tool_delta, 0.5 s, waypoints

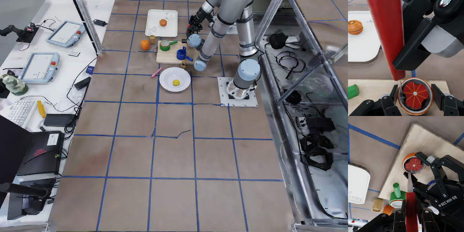R 146 855 1203, -57 79 -24, 41 2 -91, 18. L 159 951 1201, 0 64 77, 100 0 0, 58. Camera 1000, 3 88 48, 100 -3 0

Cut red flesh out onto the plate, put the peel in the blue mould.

R505500506500500500482 L500500500500500500460
